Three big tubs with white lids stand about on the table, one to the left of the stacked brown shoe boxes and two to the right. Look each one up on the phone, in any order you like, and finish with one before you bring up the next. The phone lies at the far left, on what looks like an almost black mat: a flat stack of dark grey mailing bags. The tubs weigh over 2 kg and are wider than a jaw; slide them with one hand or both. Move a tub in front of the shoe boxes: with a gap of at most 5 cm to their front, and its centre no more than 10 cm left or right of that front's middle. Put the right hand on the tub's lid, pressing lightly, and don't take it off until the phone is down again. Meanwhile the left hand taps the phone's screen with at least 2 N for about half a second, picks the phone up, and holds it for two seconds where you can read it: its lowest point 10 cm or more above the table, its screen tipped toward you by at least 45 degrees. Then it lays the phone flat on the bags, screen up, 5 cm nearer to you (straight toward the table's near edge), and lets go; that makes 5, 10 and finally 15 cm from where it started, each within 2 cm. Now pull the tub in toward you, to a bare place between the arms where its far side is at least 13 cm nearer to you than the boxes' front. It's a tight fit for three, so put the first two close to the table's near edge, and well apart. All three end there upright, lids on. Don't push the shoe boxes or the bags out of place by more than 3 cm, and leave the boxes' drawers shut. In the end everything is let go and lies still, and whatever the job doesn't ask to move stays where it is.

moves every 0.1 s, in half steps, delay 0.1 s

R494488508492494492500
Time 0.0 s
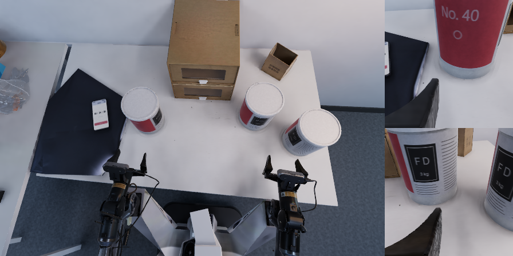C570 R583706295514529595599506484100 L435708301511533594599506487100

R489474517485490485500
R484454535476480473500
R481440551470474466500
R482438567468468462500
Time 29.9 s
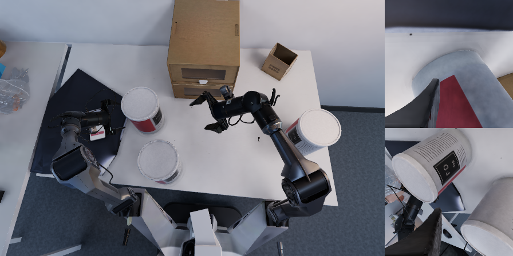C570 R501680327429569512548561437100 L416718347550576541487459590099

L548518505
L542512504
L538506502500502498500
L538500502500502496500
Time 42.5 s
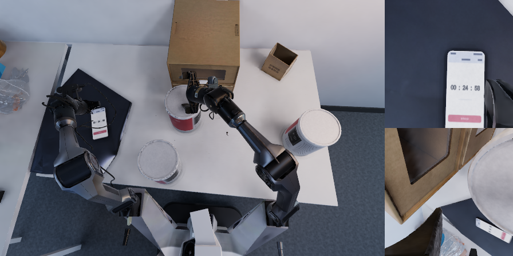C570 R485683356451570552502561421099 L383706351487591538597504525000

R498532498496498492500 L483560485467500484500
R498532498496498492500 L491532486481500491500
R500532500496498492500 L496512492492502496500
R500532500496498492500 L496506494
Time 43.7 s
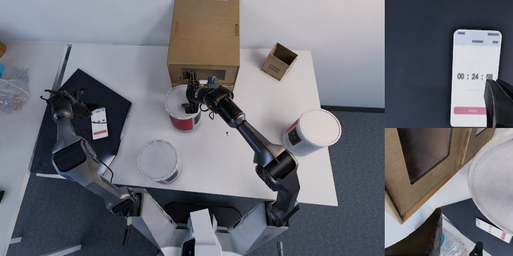C570 R485683356451570552502561421099 L381715349495597522597500525000

R500532500496498492500 L500516498494500498500
R500532500496498492500 L500532494488500497500
R500532500496498492500 L501558488478502495500
R500532500496498492500 L505574484472502494500
R498532498496498492500 L503568488478500495500
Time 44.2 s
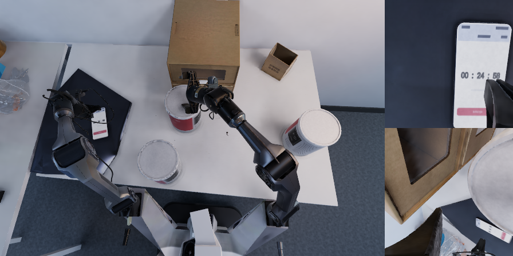C570 R485683356451570552502561421099 L380721347497599514597500524000

R498532498496498492500 L506556496488500497500
R500532500496498492500 L504544502
R500532500496498492500 L504542504
R500532500496498492500 L504544504
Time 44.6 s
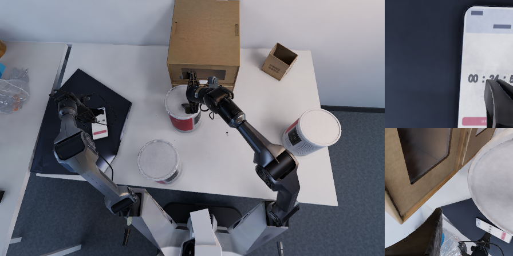C570 R485683356451570552502561421099 L380730346499600506597499524000

R500532500496498492500 L506544504
R500532500496498494500 L506530504
R500532500496498494500 L506520504
R498532498496498492500 L508520500
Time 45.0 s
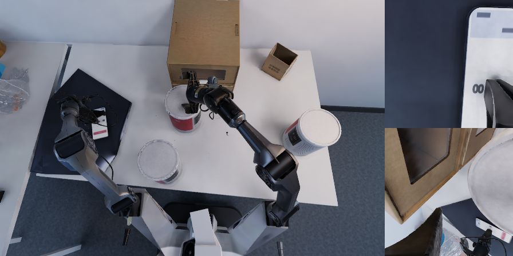C570 R485683356451570552502561421099 L379734346498600507597500524000

R498532498496498492500 L508520500
R498532498496498494500 L510502497
R500532500496498494500 L510482497
R500532500496498492500 L510462495
R500532498496498492500 L510444497
R498532498496498492500 L506444500502500500540
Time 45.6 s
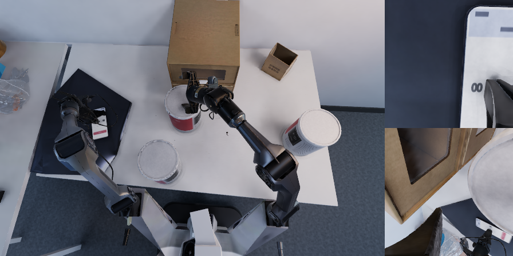C570 R485683356451570552502561421099 L380733346499600506597500524000

R498532498496498492500 L504456504504500502540
R500532500496498494500 L502472502502500502540
R500532500496498492500 L502480502502498502540
R500532500496498492500 L502486504502498502540
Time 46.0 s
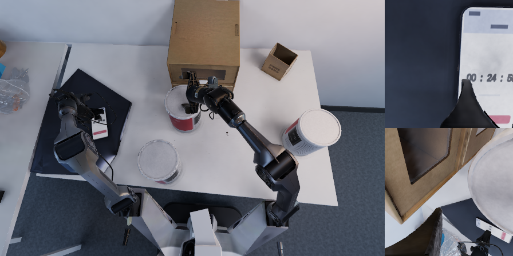C570 R485683356451570552502561421099 L380729346499600506597499523053

R498532498496498494500 L502490504502500502539
R500532500496498492500 L502502504502500502522
R500532500496498492500 L502514504502500502508
R498532498496498492500 L502524502
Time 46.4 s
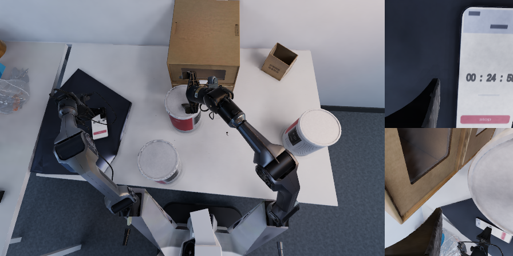C570 R485683356451570552502561421099 L380729346499600506597500524099

R498532498496498492500 L502532502
R500532500496498494500 L500532504
R500532500496498492500 L500528504
R500532500496498492500 L502516504
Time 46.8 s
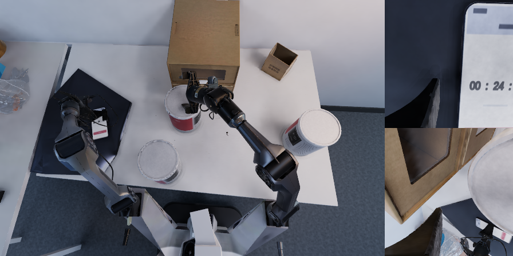C570 R485683356451570552502561421099 L380734346499600506597500524099

R498532498496498494500 L502506504
R500532500496498492500 L502500504502500500465
R500532498496498492500 L502500502502500500465
R498532498496498492500 L502500502502500500479
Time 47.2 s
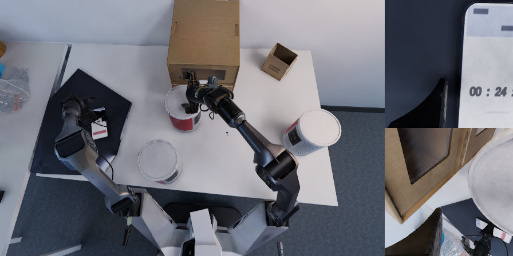C570 R485683356451570552502561421099 L380736346499600506597500524080

R498532498496498492500 L502500502502500500491
R500532500496498494500 L502500502502500500491
R500532500496498494500 L502500502502500500491
R500532500496498492500
R498532498496498492500
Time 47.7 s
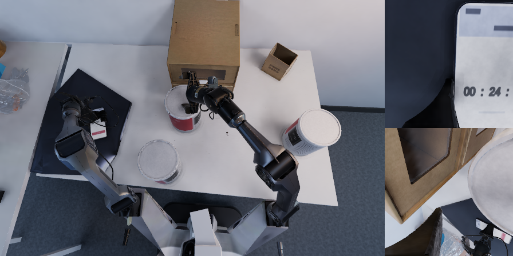C570 R485683356451570552502561421099 L380736346498600507597500524075

R498532498496498494500
R500532500496498494500
R500532500496498492500
R498532498496498492500
R498532498496498492500
R500532498496498494500
R500532500496498494500 L500486500
R500532500496498492500 L500470500
R498532498496498492500 L502444502504500502490
R498532498496498492500 L504416502508498504490
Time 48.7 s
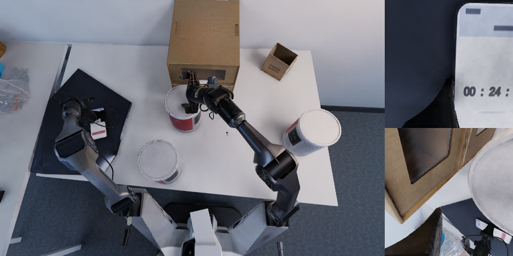C570 R485683356450569552502561421099 L380736346499600507597500523075

R500532498494498492500 L506386508523500511490
R500532500494498492500 L511370515535500516490
R500532500496498492500 L515364517547500521490
R500532498496498492500 L515364521553500523490
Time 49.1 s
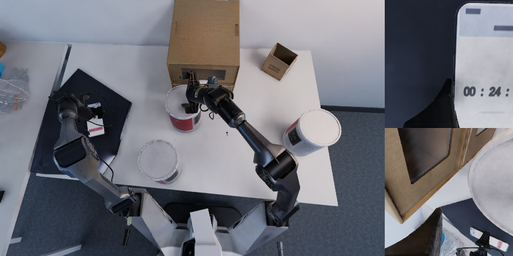C570 R485683356450569552502561421099 L383721347494598518597501523075

R498532498496498492500 L515364523558500525490
R500532498496498492500 L514362525560500525490
R500530500496498494500 L516360525560500527490
R502530500496500494500 L516356525562498526490
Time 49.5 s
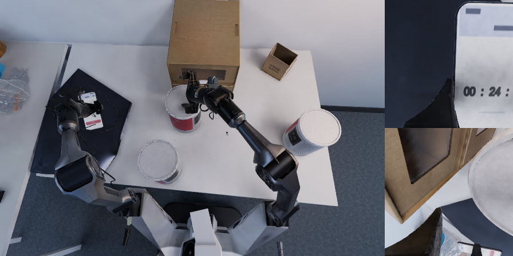C570 R485683356451569552502561421099 L386703349483587546597506524075

R500530500496498494500 L515354523562498526490
R500530498496498494500 L513352523562498526490
R500530498496498492500 L515348521564498524490
R500530498496498492500 L515346519564500526490
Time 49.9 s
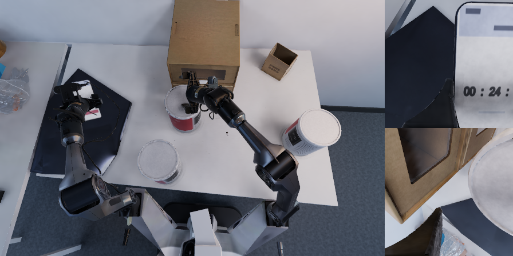C570 R485683356451569552502561421099 L390685353474567570596510527075

R500530500496498494500 L509384512545500519490
R500530500496500494500 L502422506527500514490
R500530500496498494500 L498452502515498509490
R500530498496498494500 L496462500510498505490
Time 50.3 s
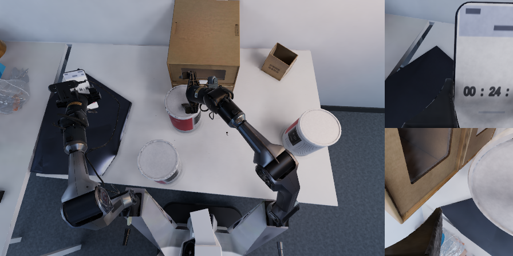C570 R485683356451569552502561421099 L392673355469550581595512529075

R500530500496498492500 L496462500510498505490
R500530498496498494500 L496460500510500505490
R500530498496498494500 L496462502508500506490
R500530500496498494500 L496470502506500506490
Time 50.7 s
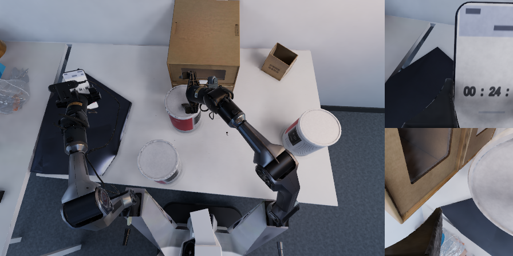C570 R485683356451569552502561421099 L392672354468548582595512530075

R500530498496498492500 L498480500
R500530498496498492500 L498492500
R500530498496498494500
R500530500496500494500
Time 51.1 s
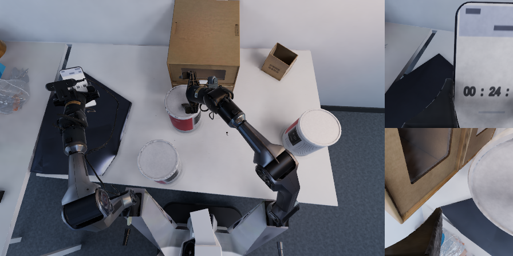C570 R485683356451569552502561421099 L392669355468546583595513530075

R500530500496498494500
R500530500496498494500
R500530500496498494500
R500530498496498492500
R500530498496498492500
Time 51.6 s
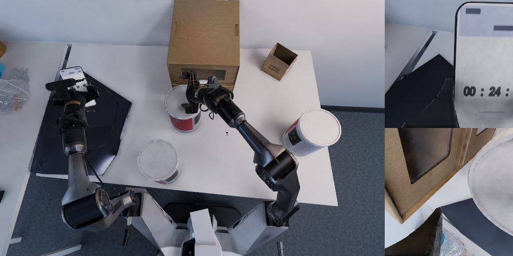C570 R485683356451569552502561421099 L391668355468545583595513530075

R500530498496498494500
R500530500496498494500
R500530500496498494500
R500530498496498494500
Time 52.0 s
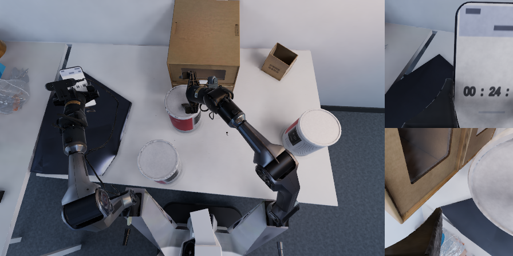C570 R485683356451569552502561421099 L391668355468545583595513530075

R498530498496498494500
R498530498496498494500
R500530498496498494500
R500530498496498494500
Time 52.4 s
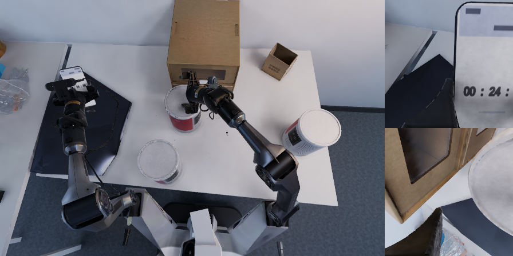C570 R485683356451569552502561421099 L391668355468545583595513530075

R500530498496498492500
R500530498496498492500
R500530498496498494500
R500530500496498494500
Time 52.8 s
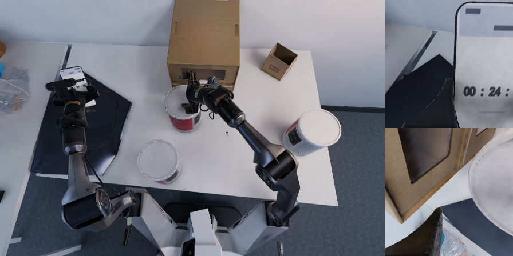C570 R485683356451569552502561421099 L391668355468545583595513530075

R500530500496498494500
R500530498496498494500
R500530498496498492500 L493526490490500495490
R498530498496498492500 L489550483477500491490
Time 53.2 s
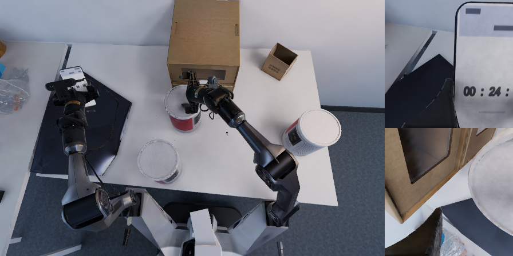C570 R485683356451569552502561421099 L391669355468546583595513530075

R500530498496498494500 L482584469461500486490
R500530500496500494500 L480610461451500479490
R500530500496500494500 L479622455445500477490
R500530500494498494500 L481624453444502475490
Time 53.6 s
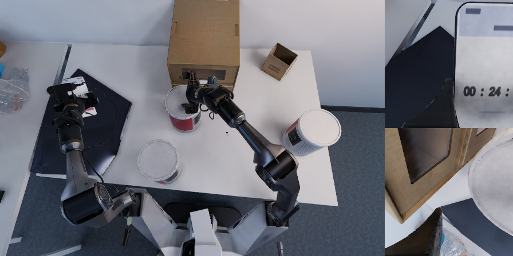C570 R485683356451569552502561421099 L388681350471564571595512528075

R502530500496500494500 L481622451444502475490
R500530500496498492500 L481620451444502475490
R498530498494498494500 L483620451442502473490
R500530498496498494500 L483622447442502473490
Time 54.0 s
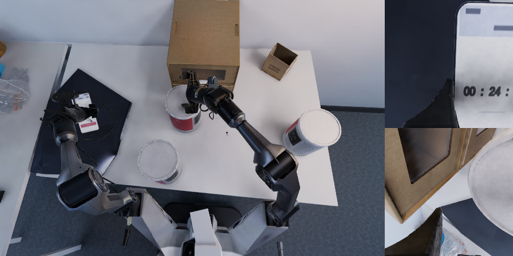C570 R485683356451569552502561421099 L384700342481586547596507526075

R500530500496498494500 L483620445442502475490
R500530498496498494500 L483618445445502477490
R500530498496498494500 L489606455455502483490
R498530498496498494500 L494594460465502486490
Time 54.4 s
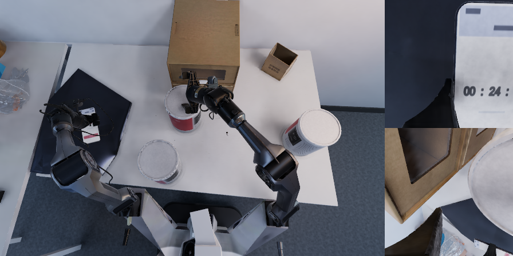C570 R485683356451569552502561421099 L380719336493598520597502525075

R498530498496498494500 L498576474477502489490
R500530498496498494500 L503562482488502493490
R500530498496498494500 L503550488494502496490
R500530498496498494500 L505546490
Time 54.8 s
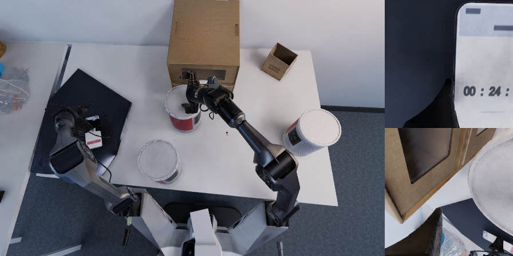C570 R485683356451569552502561421099 L379731333497600509597500524075

R500530498496498494500 L507534488496502496490
R500530498496498494500 L509522485494502496490
R498530498496498494500 L511514485494502496526
R500530498496498494500 L511512485494502496526
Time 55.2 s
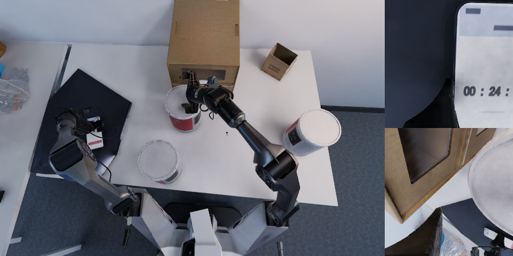C570 R485683356451569552502561421099 L378734333497599509597501524079

R500530498496498494500 L511512485494502494517
R500530498496498494500 L511512485494502494500
R498530498496498494500 L511512485496502496500
R498530498496498494500 L509510485496500496500
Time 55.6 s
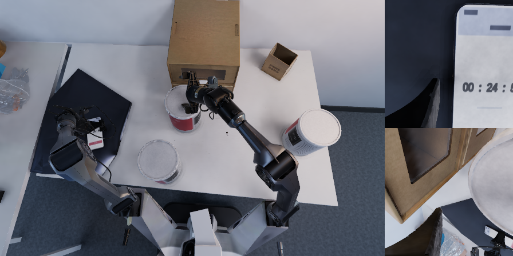C570 R485683356451569552502561421099 L379734333497600509597501524099

R500530498496498494500 L507508490
R500530498496498494500 L502490496
R500530498496498494500 L500476498
R500530498496498494500 L500450500
